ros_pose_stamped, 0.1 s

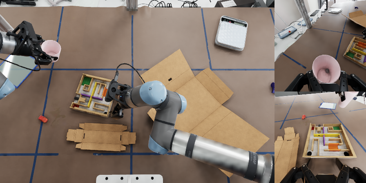R 420 78 10, 13 53 -84, 97 -23 0, 88. L 636 346 104, 34 -48 -81, -90 -42 -13, 72. Camera 189 -20 792, 35 -1 -94, -1 -100 1
right_pose: {position: {x: 0.4203, y: 0.0782, z: 0.0100}, orientation: {x: -0.754, y: -0.594, z: -0.221, w: 0.174}}
right_gripper: {position: 0.0876}
left_pose: {position: {x: 0.6361, y: 0.3462, z: 0.1040}, orientation: {x: 0.791, y: -0.529, z: 0.289, w: 0.109}}
left_gripper: {position: 0.0720}

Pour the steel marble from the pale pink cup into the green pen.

right_pose: {position: {x: 0.4204, y: 0.0783, z: 0.0101}, orientation: {x: -0.754, y: -0.594, z: -0.221, w: 0.174}}
left_pose: {position: {x: 0.5959, y: 0.3340, z: 0.1106}, orientation: {x: 0.703, y: -0.661, z: 0.217, w: 0.149}}
left_gripper: {position: 0.0314}
